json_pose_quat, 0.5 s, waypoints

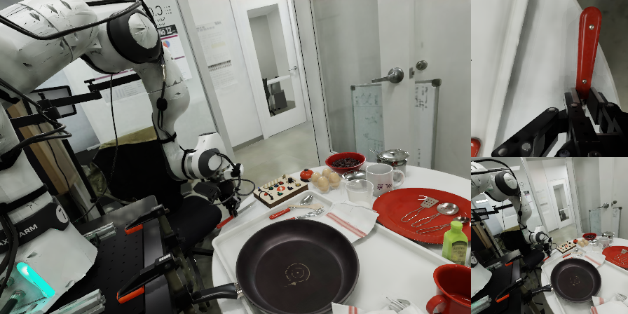R 427 303 29, -2 -2 -100, -30 95 -1, 15. Camera 259 -473 548, 28 90 -34, 89 -38 -27
{"arm": {"position": [0.427, 0.303, 0.029], "rotation": [0.013, 0.151, -0.988, 0.008], "gripper": 0.015}}

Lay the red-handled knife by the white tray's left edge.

{"arm": {"position": [0.431, 0.307, 0.027], "rotation": [0.002, 0.166, -0.986, -0.001], "gripper": 0.000}}
